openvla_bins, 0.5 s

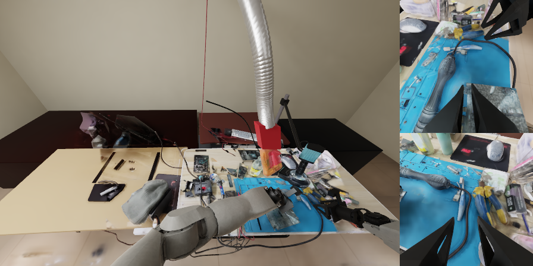R 641 385 722, -23 14 96, 95 -20 26, 46. L 468 373 730, 71 41 58, 26 61 -75, 15. Base. Camera 812, 1 -78 -63

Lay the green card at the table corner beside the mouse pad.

128 128 128 128 128 128 133 75 138 89 130 122 125 0 128 128 128
